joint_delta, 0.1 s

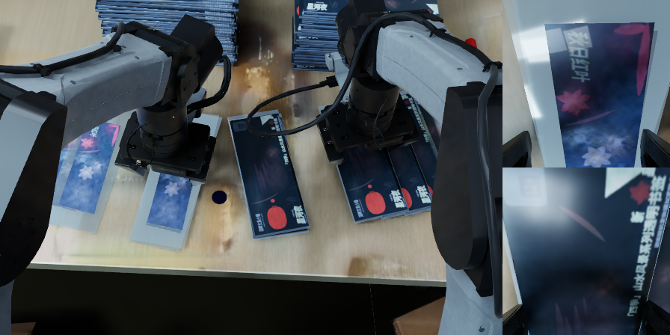R joints 10 121 87 -56 7 -6, 392 -186 25, 2 -12 -99, 26 -96 12, 75. L joints -24 119 82 -54 -1 -15, 345 83 20, -1 2 -100, -16 -99 -2, 71. Camera -1 -7 714, 46 -3 -89, 3 -100 5

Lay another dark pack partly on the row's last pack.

R497506504503511493495 L493502498503513491499
